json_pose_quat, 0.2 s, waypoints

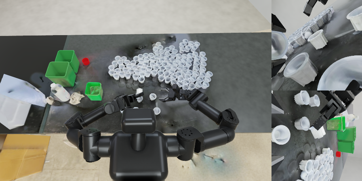R 430 -184 113, 24 87 -42, 96 -27 0, 81. L 443 -20 96, 58 -70 -42, 23 64 -74, 53. Camera -91 0 1195, 46 1 -89, 0 -100 -2
{"right": {"position": [0.430, -0.184, 0.113], "rotation": [0.324, -0.670, -0.512, -0.429], "gripper": 0.081}, "left": {"position": [0.443, -0.020, 0.096], "rotation": [0.327, -0.030, 0.843, -0.426], "gripper": 0.053}}

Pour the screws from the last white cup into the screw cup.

{"right": {"position": [0.430, -0.184, 0.112], "rotation": [0.326, -0.669, -0.514, -0.428], "gripper": 0.082}, "left": {"position": [0.440, -0.020, 0.095], "rotation": [0.360, 0.038, 0.842, -0.400], "gripper": 0.044}}
